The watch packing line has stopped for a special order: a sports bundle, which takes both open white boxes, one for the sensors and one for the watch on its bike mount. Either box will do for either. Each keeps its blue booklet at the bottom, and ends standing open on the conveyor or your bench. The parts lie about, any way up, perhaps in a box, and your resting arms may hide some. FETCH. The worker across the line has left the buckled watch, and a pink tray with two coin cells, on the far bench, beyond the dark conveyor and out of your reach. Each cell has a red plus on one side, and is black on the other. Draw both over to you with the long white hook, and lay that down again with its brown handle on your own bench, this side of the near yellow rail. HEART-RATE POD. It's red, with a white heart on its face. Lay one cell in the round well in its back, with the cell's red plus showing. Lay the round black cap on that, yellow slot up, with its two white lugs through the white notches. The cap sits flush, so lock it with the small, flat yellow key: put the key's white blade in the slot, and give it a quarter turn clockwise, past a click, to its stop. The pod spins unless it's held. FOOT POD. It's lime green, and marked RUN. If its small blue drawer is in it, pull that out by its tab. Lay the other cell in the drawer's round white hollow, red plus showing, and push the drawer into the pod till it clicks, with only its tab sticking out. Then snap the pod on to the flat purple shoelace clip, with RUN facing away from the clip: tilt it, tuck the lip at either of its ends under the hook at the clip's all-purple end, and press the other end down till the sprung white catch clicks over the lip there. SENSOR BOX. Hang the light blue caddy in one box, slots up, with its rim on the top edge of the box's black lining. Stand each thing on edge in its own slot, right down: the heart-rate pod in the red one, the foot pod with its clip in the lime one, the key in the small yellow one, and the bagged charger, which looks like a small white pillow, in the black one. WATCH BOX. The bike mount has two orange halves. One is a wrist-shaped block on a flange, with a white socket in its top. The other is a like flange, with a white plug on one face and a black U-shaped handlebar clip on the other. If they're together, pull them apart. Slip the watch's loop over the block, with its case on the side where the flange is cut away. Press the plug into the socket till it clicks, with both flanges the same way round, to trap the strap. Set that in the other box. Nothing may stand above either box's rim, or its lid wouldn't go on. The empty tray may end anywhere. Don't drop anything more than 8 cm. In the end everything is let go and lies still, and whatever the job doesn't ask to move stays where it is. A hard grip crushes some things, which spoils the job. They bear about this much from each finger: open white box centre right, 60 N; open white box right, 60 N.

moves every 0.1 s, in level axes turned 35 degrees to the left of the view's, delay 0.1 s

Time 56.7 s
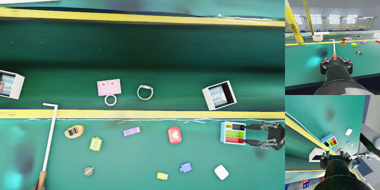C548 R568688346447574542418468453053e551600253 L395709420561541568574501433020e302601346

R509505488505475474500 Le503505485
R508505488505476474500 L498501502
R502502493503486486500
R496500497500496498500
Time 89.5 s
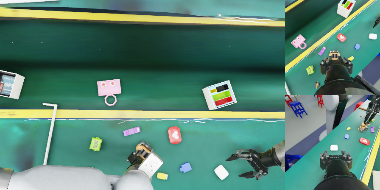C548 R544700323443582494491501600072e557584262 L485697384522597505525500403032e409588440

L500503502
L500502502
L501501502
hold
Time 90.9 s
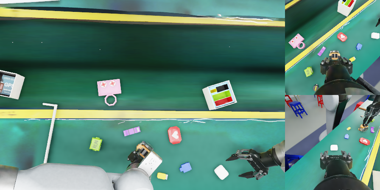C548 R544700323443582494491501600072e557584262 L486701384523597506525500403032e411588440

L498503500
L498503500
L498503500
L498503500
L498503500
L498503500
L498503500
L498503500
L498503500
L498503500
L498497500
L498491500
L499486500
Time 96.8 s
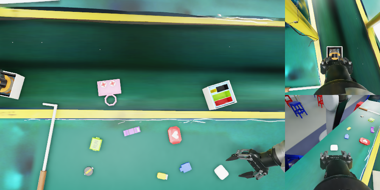C548 R544700323443582494491501600072e557584262 L414697513485598516573500568032e362603437

L500506501
L499508501
L499508500e502511497
L499508500e502512496
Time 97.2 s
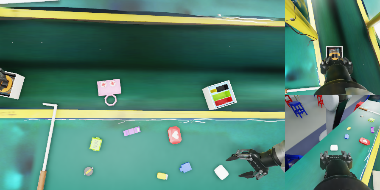C548 R544700323443582494491501600072e557584262 L415699513486598517573499568032e362604437

L501506498
L500501500
hold
hold
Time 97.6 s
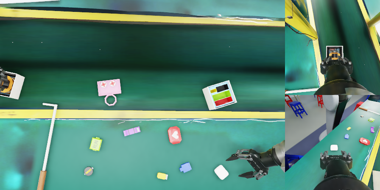C548 R544700323443582494491501600072e557584262 L415701513486598517573499568032e363606436

hold
R490511499500499500485 L499501500500500500514
R481521497500499500485 L499501500500500500510
R478523496499499501490 L499500500500500500508
R483521498
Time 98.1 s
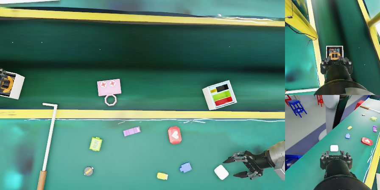C548 R540705323444583494491501600059e558585263 L415701513486598516573499568040e363606436

R490513500
R495505499
R499502500500500500460 L502484498501501500500
R499501500500500500460 L504469495501502500500
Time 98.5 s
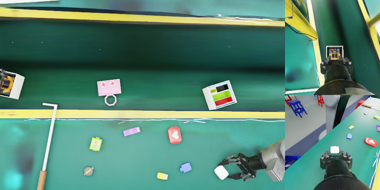C548 R537709322444582494491501600053e558587265 L414700512485598516573500568041e361606436

R499501500500500500460 L523477477506514496500e472499490
R499501500500500500463 L539494458509525493500e459504483
R499500500500500500463 L545507440509530493508
R499500500500500500463 L548503442510530492508
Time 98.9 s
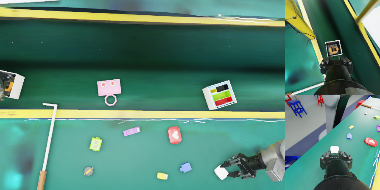C548 R537709322444582494491501600038e558587265 L423694503496596528586489549042e351605432

L544505441509530493510
L543506440509530493506
R505481508503497496490e495497486 L542506441509530493507
R511462516507494492490e491491475 L541506440509530493505e486506488
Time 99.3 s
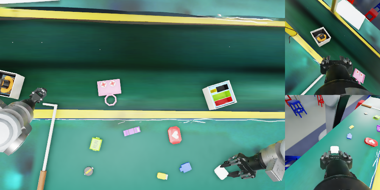C548 R537709322445583493490501600038e558586263 L441695482521589540597475506052e340604426

R518450531513490487490 L540506440509529493507e489509489
R522449536515487483490 L540506441508528493505
R523459542517486481490 L540505443509528493507
R525472542518485480490 L538507443509528494505
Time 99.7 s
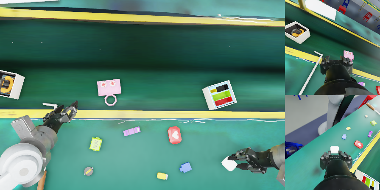C548 R546692333464593501474489596038e554582254 L458697460547579539586468461060e336606423

R523485541517485480490 L539508441508528494507
R523493540517485480490 L539507443508528493505
R522497539517485481490 L537508444509528493508e509521496
R523498537516485481490 L536508446509528494506e512523496
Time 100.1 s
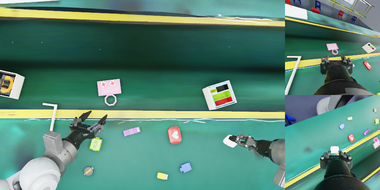C548 R557687350492597521448478583038e553581251 L475698437569568525558469425068e338611422

R523498537516485481490 L537508447509527494507
R522499538516486481490 L537506450510527493505
R523501536515486481490 L536507448509527494507
R522502536515485481490 L537506451510527494505
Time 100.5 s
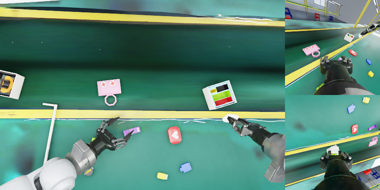C548 R569686367513588545425479563038e553582252 L491701414581559503519478404075e346620422

R524505536515486480490 L538506450510528493507e535523503
R525509534515487480490e505515513 L538507451510527493505e539523502
R525513534515486481490e507520518 L538507453510526494507
R527514534515487481490 L539506452510527493505
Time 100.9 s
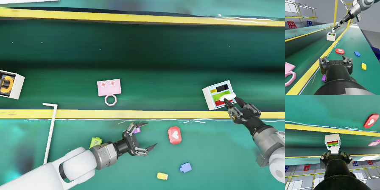C548 R579687384524568570408492540038e554586256 L507703391582552476476493403083e360628424

R519511518508493489490 L523504475505515496500
R507508502 L506504497501503500500
R504500500 L498503504
R503499501
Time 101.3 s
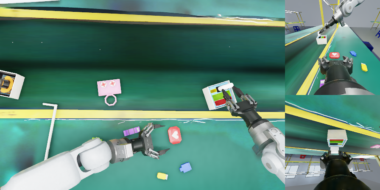C548 R584691390526557578405501530038e556590261 L515704382579550465459501409087e372630425

R502499501
R502499501
R502499501
R502499501
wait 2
